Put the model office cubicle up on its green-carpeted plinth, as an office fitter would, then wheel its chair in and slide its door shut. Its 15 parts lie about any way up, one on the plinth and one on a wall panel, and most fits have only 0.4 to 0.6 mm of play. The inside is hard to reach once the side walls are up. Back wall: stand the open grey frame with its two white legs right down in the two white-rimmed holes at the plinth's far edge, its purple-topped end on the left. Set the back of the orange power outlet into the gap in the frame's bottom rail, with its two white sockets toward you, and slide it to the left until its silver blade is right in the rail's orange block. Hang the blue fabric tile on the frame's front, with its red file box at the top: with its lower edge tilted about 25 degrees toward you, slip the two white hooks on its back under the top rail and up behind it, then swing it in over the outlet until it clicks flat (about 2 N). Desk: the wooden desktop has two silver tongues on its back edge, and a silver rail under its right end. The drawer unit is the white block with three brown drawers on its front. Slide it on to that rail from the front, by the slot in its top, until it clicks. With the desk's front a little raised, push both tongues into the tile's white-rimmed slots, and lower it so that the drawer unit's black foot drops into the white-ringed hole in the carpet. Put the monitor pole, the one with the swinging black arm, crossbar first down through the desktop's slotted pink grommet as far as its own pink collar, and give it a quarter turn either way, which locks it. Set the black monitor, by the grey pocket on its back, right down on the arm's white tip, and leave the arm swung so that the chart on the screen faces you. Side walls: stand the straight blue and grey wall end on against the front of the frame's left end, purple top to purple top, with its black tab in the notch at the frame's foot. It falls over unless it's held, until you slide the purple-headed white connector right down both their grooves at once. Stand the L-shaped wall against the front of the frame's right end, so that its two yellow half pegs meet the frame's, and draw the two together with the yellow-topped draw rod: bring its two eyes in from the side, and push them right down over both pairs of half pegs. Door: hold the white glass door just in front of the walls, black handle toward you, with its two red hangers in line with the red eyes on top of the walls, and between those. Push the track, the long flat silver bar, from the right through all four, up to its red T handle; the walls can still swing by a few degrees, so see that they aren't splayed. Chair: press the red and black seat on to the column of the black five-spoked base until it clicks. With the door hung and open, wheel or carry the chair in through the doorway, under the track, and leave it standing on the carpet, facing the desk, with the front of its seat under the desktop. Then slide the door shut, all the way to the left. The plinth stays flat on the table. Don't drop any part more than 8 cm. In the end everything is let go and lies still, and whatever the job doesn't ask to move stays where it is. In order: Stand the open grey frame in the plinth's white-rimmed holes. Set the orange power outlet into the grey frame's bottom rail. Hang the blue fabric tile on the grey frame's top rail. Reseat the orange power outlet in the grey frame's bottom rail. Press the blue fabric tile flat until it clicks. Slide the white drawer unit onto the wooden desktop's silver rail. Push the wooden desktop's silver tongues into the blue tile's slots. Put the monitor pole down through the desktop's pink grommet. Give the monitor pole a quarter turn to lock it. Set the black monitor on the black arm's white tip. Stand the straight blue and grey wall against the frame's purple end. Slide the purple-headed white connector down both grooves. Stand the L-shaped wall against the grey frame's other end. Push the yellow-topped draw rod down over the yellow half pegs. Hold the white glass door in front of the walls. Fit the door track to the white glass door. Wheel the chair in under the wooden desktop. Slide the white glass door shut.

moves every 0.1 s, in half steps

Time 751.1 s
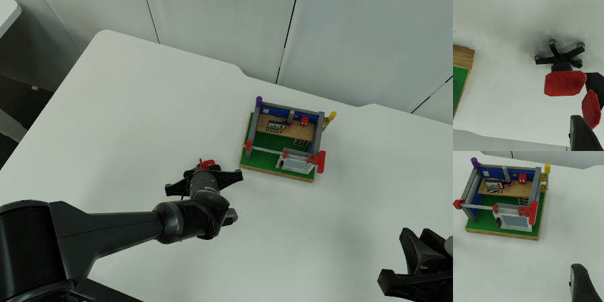C566 R564602263501565576600505494021 L485663306488578561402501480029

L477518482481490485500
L475532481476488478500
L472536479472484471500
L472538477471482467500
L478532478471478463500
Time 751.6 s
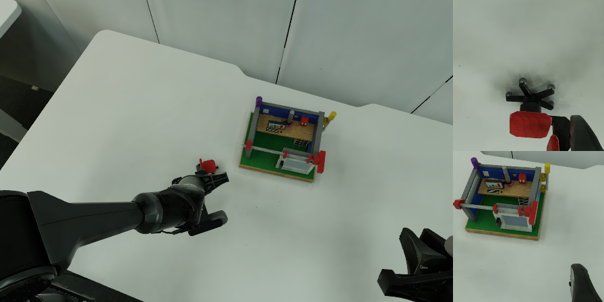C566 R564602263501565576600505494021 L479671302496589546405511470029

L482526476475478462500
L487518479479476460500
L488512483480474458500
L492504488482472457500
L494500494484470457500
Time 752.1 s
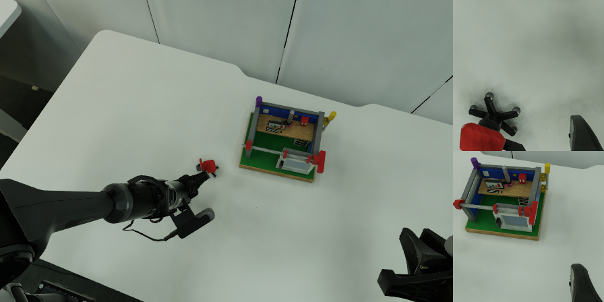C566 R564602263501565576600505494021 L474676297511594531417526451029

L495492497489470457500
L494488502493468458500
L495484512497466457500
L497480522499466458500
L505478534499466458500
